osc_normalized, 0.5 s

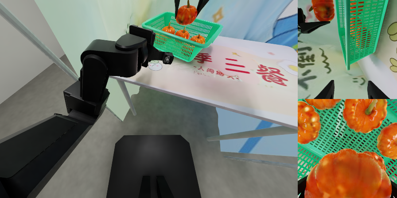R 728 -141 152, 5 -2 -100, -7 -100 2, 84. L 557 23 126, 92 -35 -19, -15 15 -98, 39. Base. Camera 218 28 288, 50 0 -87, -1 -100 0

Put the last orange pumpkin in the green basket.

[0.030, 0.079, -0.019, 0.000, -0.001, -0.007, -0.57, 0.000, 0.000, 0.000, 0.000, 0.000, 0.000, 0.19, 0.000, 0.000, 0.000]
